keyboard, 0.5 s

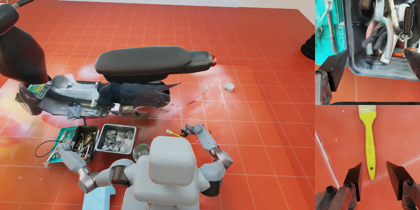R 266 1447 562, -40 90 18, 42 0 91, 35. L -777 1334 340, -27 95 17, 96 28 -2, 75. Camera 1512, 0 84 54, 100 -1 0

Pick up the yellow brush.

R> a7 f16 w1 x1
